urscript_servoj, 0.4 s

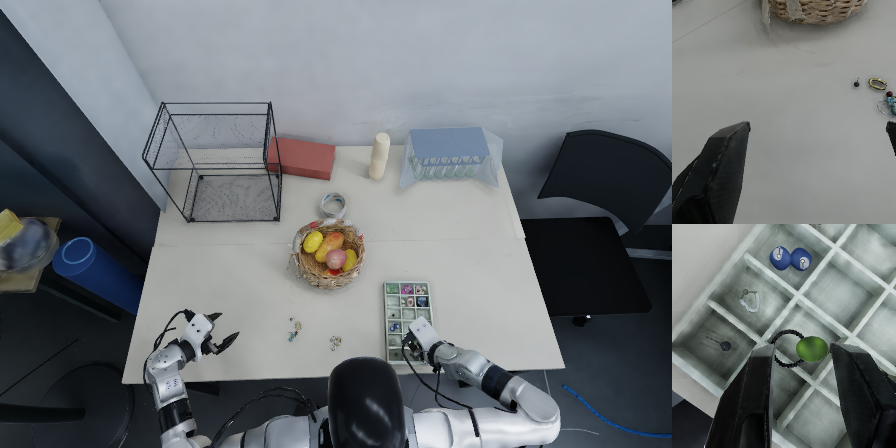R joints -1 -102 16 -41 91 27 -10, 202 -172 58, 43 29 -85, 54 -84 -1, 25. L joints 12 75 30 13 -48 12 -71, 249 304 144, 61 -61 -50, -70 -71 1, 63. Camera 23 56 1056, 48 -3 -88, -4 -100 1
servoj([-0.0093, -1.7744, 0.2832, -0.7171, 1.5895, 0.4682, -0.1789]) # right
rq_move(177) # right
servoj([0.2169, 1.3142, 0.5184, 0.2336, -0.8437, 0.2029, -1.2348]) # left
rq_move(58) # left

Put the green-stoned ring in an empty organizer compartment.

servoj([0.0251, -1.6237, 0.2596, -0.6653, 1.4991, 0.5058, -0.2063]) # right
rq_move(255) # right
rq_move(55) # left
